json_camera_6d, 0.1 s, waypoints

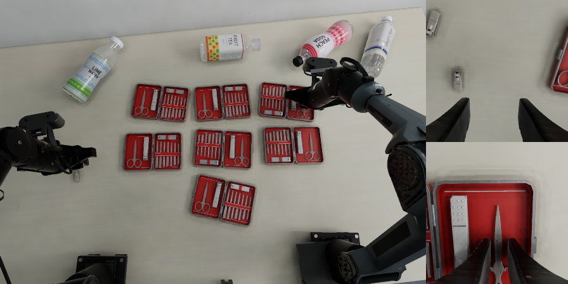R 280 -117 730, 4 6 100, 99 11 -5, 16. L -343 51 603, 0 19 98, 98 -19 4, 42. Camera 702, -1 -24 -97
{"right": {"position": [0.280, -0.117, 0.730], "rotation": [0.117, -0.992, 0.053, 0.992, 0.115, -0.049], "gripper": 0.016}, "left": {"position": [-0.343, 0.051, 0.603], "rotation": [-0.197, -0.963, 0.186, 0.980, -0.194, 0.035], "gripper": 0.042}}

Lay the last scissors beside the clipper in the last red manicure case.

{"right": {"position": [0.276, -0.117, 0.690], "rotation": [0.128, -0.991, 0.047, 0.991, 0.126, -0.050], "gripper": 0.019}, "left": {"position": [-0.343, 0.051, 0.603], "rotation": [-0.199, -0.962, 0.187, 0.980, -0.195, 0.036], "gripper": 0.042}}
